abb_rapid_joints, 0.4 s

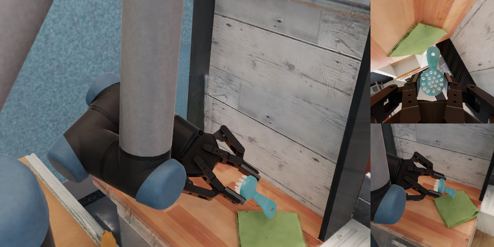R joints -167 -47 145 -207 -158 -82, 370 -9 90, 33 -87 -36, 88 15 45, 37. Camera -38 -342 538, 55 64 -54, 76 -65 0
MoveAbsJ [-166.8,-47.1,145.4,-207.3,-157.6,-81.5], vmax, fine, tool0;
g_MoveTo 37.1;

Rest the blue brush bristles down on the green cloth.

MoveAbsJ [-172.4,-37.2,139.5,-217.8,-160.5,-117.2], vmax, fine, tool0;
g_MoveTo 0.1;
